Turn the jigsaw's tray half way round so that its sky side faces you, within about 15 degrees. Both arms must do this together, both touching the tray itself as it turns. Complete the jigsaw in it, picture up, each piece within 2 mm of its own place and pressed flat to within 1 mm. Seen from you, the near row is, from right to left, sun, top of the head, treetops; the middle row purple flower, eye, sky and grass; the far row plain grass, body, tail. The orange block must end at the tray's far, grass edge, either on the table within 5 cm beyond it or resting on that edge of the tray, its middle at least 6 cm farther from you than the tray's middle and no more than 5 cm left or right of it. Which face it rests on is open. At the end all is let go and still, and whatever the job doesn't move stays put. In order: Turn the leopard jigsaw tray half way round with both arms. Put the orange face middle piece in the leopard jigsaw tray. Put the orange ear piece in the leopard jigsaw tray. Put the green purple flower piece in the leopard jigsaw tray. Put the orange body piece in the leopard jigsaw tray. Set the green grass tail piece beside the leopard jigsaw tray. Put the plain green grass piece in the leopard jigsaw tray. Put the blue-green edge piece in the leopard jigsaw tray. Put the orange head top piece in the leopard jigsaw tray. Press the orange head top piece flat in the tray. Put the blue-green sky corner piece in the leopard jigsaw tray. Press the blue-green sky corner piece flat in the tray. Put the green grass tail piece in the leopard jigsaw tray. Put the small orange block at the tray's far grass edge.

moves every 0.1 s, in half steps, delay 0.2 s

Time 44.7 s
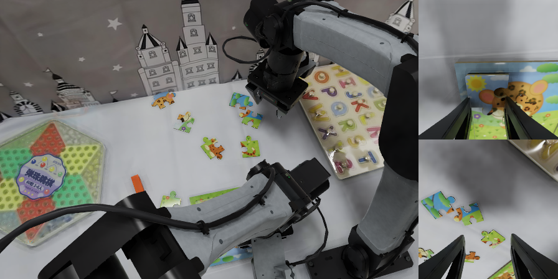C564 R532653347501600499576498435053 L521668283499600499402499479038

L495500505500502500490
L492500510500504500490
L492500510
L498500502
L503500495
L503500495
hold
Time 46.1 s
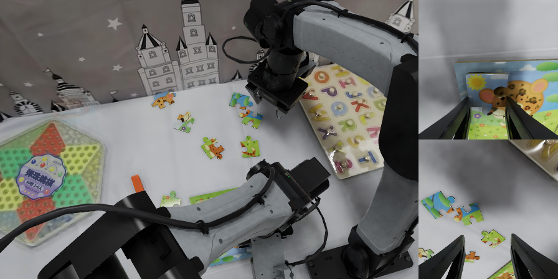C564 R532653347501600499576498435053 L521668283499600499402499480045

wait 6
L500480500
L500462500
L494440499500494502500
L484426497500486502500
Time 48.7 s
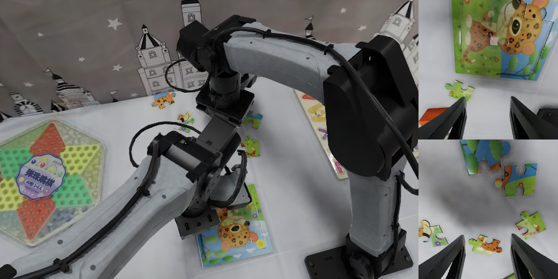C564 R505660343505600504589498455053 L490655289499600499541499409050

R408524510518482492500 L431500497500380502500
R439528507514488491500 L431500499500382502500
R474516508510496492500 L431500499500382502500
R490504510510498494500 L431500497498382502500
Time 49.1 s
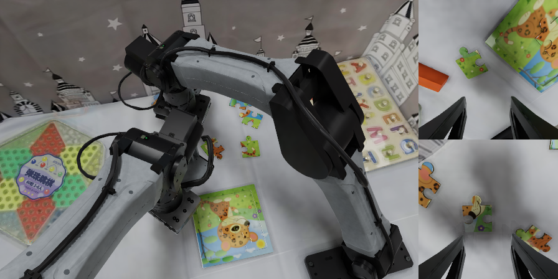C564 R485664344504599514595500468053 L479654290500600499585500448050

R495496511509500496500 L431500497500382502500
R494494509509500498500 L433500495500382502500
R494494509507500497500 L433502495500382502500
R492494507506500499500 L433502495498382502500
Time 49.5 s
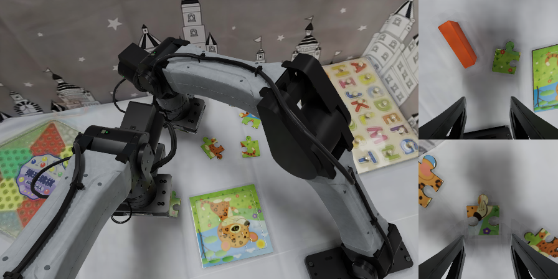C564 R484666344506599515595498469053 L469654292501600499600499505050

R492494507 L433502497498382502500
R496500501 L433502497497382503500
L434502502497382503500
L434500504497382503500
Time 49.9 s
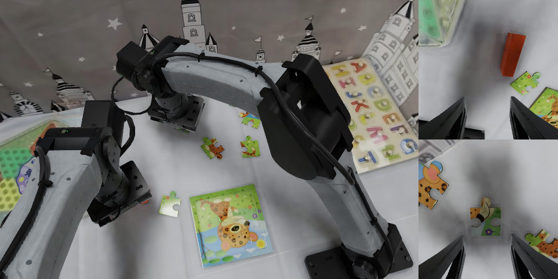C564 R484665345507598517595499470053 L458654293502600499580499560050

L432498510499382504500
L430496511501382506500
L430496511499382506500
L430494511499382506500
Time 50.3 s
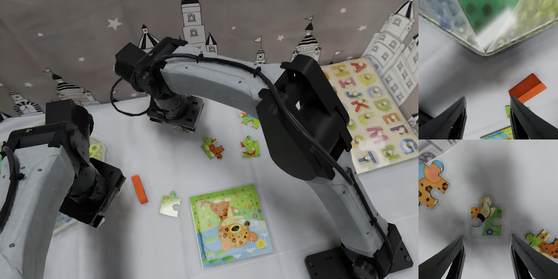C564 R483665345507598518595499470053 L448655293503600498533501595050

L432492510499386506500
L435490508499388506500
L448492505499410504500
L461494500497430503500
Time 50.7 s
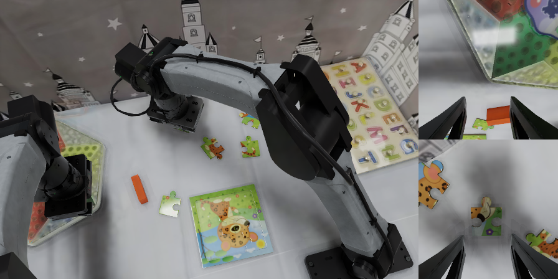C564 R483665345507598518595499470053 L438654295503600499476502597050

L479498495497458503500
L487498493497476503500
L491500494497488503500
L491500494497492503500
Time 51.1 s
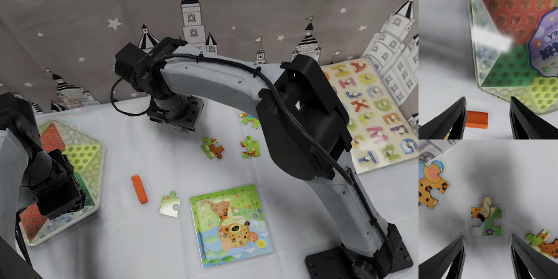C564 R483665345507598518595499470053 L434653297503600500446501584050

L491500494497494503500
L491500494497496503500
L491500494497496503500
L493500494
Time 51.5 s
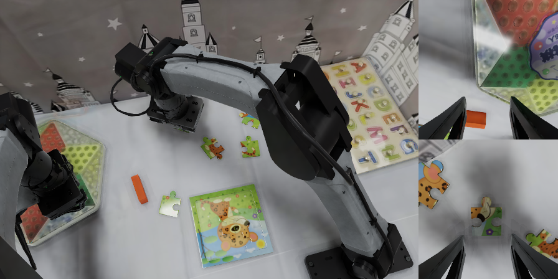C564 R483665345507598518595499470053 L433653297503600500443502582050

L495500495
L495500495
L497500495
hold
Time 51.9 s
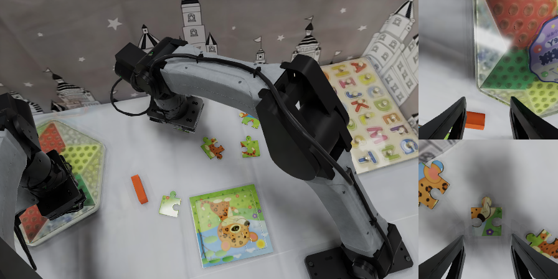C564 R483665345507598518595499470053 L433653296502600500442501581050

hold
hold
R500512500
R498526500500502500500
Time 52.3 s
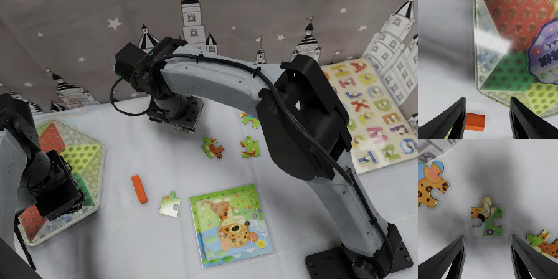C564 R483665345507598518595499470053 L432653296501600499442501581050

R498532498
R501536494
R506532491
R508524490
R508522490
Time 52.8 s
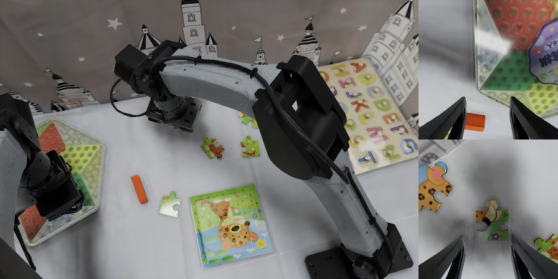C564 R482667346505598519595501469053 L432653296501600499442501581050

R508522490
R508522490
R511522488497502495500
R511522488497502495500
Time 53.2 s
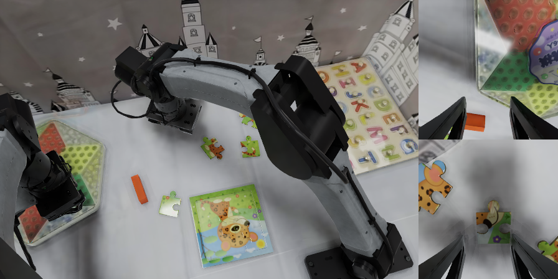C564 R482668346505598519595501469053 L432653296501600499442502581050

R511520486497502493500
R511518488497500495500
R511516488497500495500
R511516488497500495500
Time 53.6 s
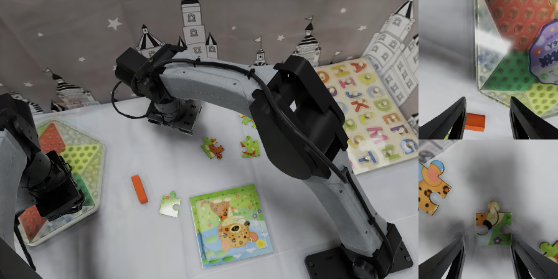C564 R481669346505598519595502468053 L432653296501600499442502581050

R508510490
R505506495
R505506495
R505506495
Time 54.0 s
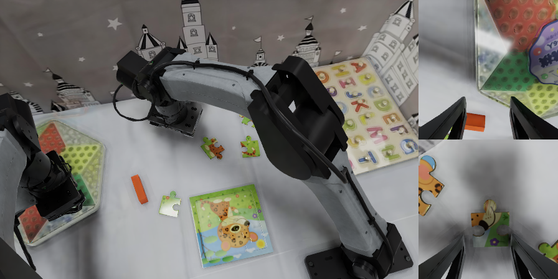C564 R482670345506598519595500468053 L432653296501600499442502581050

R505506495
R505506495
R505504495497500497472
R505504495497500497472
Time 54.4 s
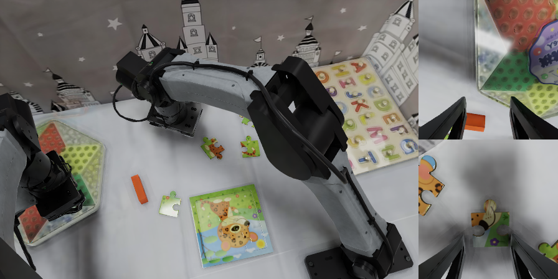C564 R482670345507598519595500468053 L432653296501600499442502581050

R503504495496500499485
R505504495497500497489
R505486495497500497489
R505468495497500497489
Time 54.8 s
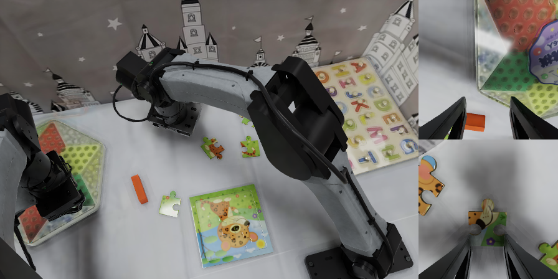C564 R482670345507598519595500468038 L432653296501600499442502581050

R505444495
R498424498500498502490
R505432489501480504490
R516446475501464504490
R536454451503436507490
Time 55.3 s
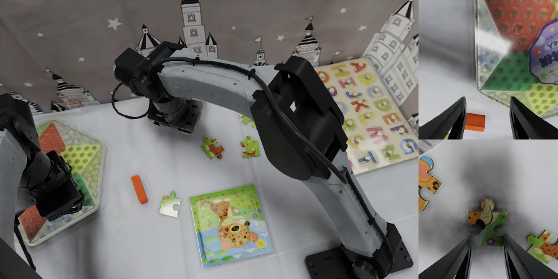C564 R484667344510598517595496468038 L432653296501600499442502581050

R538450441506416511490
R532448439506400518490
R520450445507392522490
R518458447507388522490
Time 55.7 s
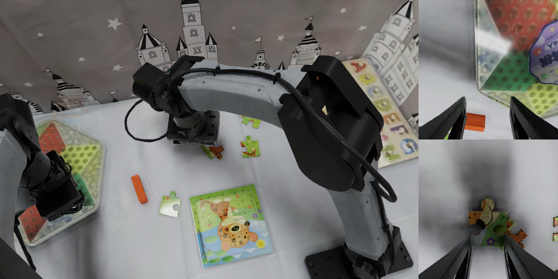C564 R495666333511599513599490495038 L432653296501600499442502581050

R521464443507384522490
R521464441508382520490
R522464439508382520490
R520466437506382520490
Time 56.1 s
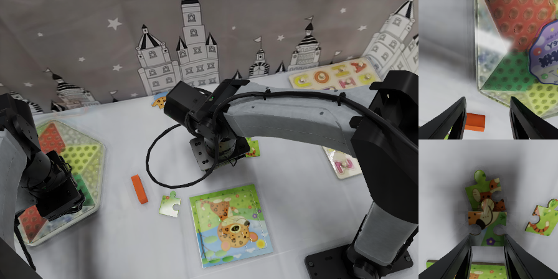C564 R504665322501599513592494538038 L432653296501600499442502581050

R525468434504382519490
R528472430504382519490
R532474427504382517490
R532488427502384517490
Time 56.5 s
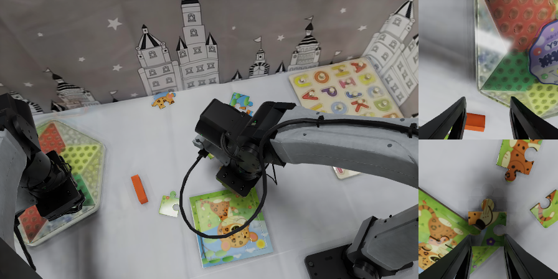C564 R515663309491599507554499584038 L432653296501600499442502581050

R535500426501388515490
R526510440501410513490
R514512456501428513490
R493504476501454515490
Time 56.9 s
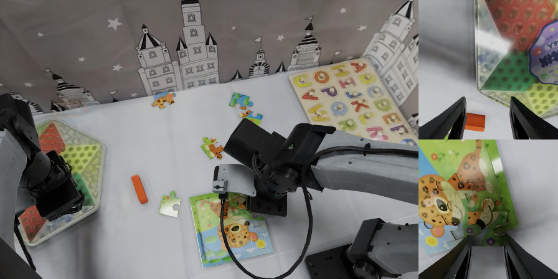C564 R524665297487599500505501600038 L432653296501600499442502581050

R478496487503472515490
R472488496502482517490
R473486500502488517490
R477486501503492515490
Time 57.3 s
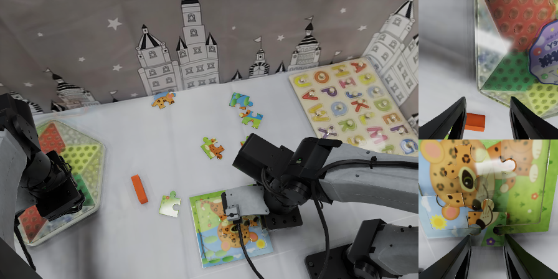C564 R527668292488599495484503599038 L432653296501600499442502581050

R479486502501494513490
R479484502501496513490
R479484502501496513490
R481484502501496513490
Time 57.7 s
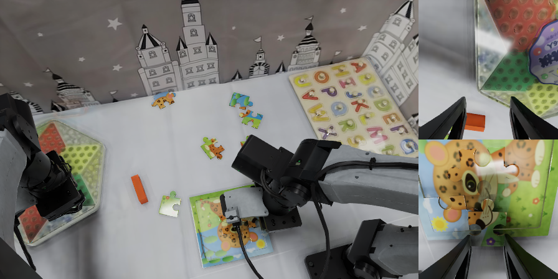C564 R526668292487599495481502598038 L432653296501600499442502581050

R483488502502498511490
R489492502501498506490
R493496503
R497498503
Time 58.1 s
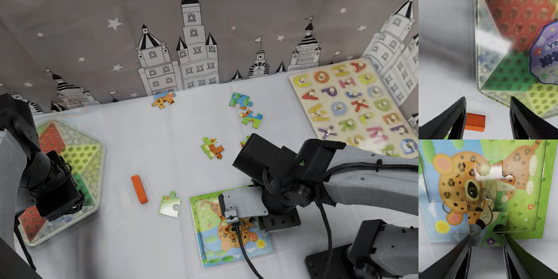C564 R525667292483598496480501598038 L432653296501600499442502581050

R497498503
R497498503
R499498504
hold
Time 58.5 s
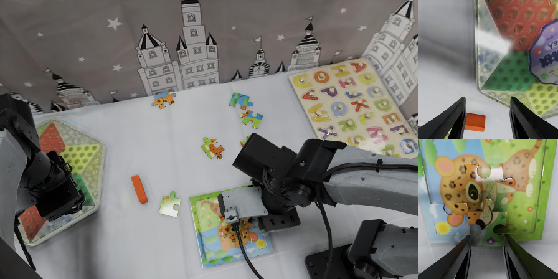C564 R524666292481598495479501598038 L432653296501600499442502581050

R499498504
R496500501
R495504497500498500490
R493508496500496500490
R493510494
R493510492500494498490
R493510492
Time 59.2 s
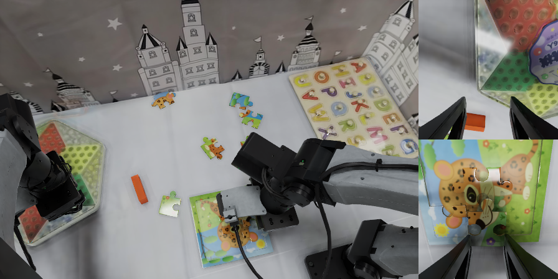C564 R523666292481598496479500598038 L432653296501600499442502581050

R497508495
R500508498
R502506498
R502506498
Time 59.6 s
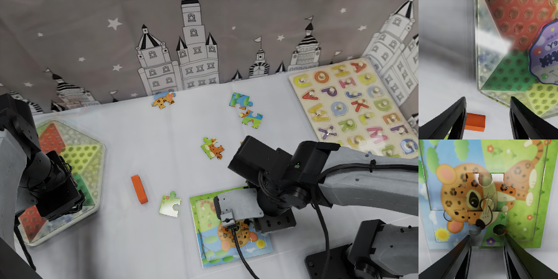C564 R522667292481598495476500597038 L432653296501600499442502581050

R503506497
R503506497
R502504498
R504504499
